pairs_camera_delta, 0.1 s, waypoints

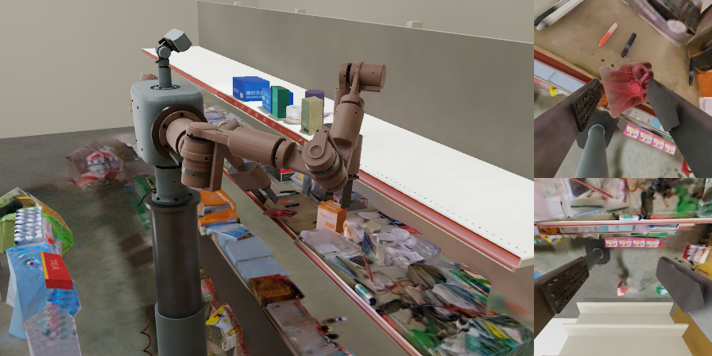R 185 50 1438, -2 94 34, 37 32 -87, 82. L 9 84 2093, 56 67 50, 70 -5 -71, 57. Camera 852, 0 -94 -34

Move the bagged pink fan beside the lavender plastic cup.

R: position x=+0 y=+0 z=+0 rotation rx=+0.0 ry=+0.1 rz=+0.0 | L: position x=-22 y=+3 z=-10 rotation rx=-4.3 ry=-5.1 rz=-2.0 grip=+1
